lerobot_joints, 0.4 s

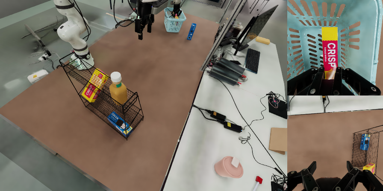R joints 6 -3 -6 -93 -1 97 4, 571 -522 475, 10 -2 -100, -7 -100 1, 89. L joints 19 -6 -8 -154 7 161 -114, 451 626 124, 18 9 -98, 85 48 20, 27. Camera 860 -1146 865, -22 54 -81, 88 47 7
{"right_j1.pos": 6.3, "right_j2.pos": -2.8, "right_j3.pos": -5.9, "right_j4.pos": -92.7, "right_j5.pos": -0.8, "right_j6.pos": 97.0, "right_j7.pos": 4.3, "right_grip.pos": 100, "left_j1.pos": 19.2, "left_j2.pos": -5.6, "left_j3.pos": -8.3, "left_j4.pos": -154.4, "left_j5.pos": 6.7, "left_j6.pos": 161.0, "left_j7.pos": -113.7, "left_grip.pos": 30}

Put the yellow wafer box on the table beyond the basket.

{"right_j1.pos": 6.3, "right_j2.pos": -2.8, "right_j3.pos": -5.9, "right_j4.pos": -92.7, "right_j5.pos": -0.8, "right_j6.pos": 97.0, "right_j7.pos": 4.3, "right_grip.pos": 100, "left_j1.pos": 16.3, "left_j2.pos": -27.6, "left_j3.pos": -7.3, "left_j4.pos": -150.7, "left_j5.pos": 0.4, "left_j6.pos": 135.7, "left_j7.pos": -107.6, "left_grip.pos": 0}
